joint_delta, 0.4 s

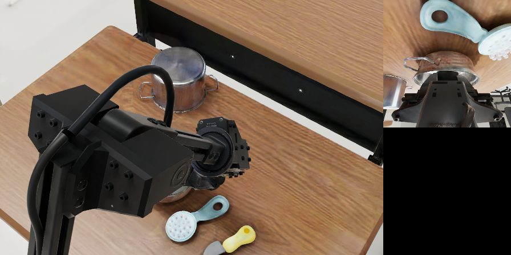R joints -1 23 26 54 55 49, 310 99 37, 0 65 -76, -100 -1 -1, 28. Camera 24 -156 613, 50 37 -78, 60 -80 0

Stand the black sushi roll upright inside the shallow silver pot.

R502518502512484487516
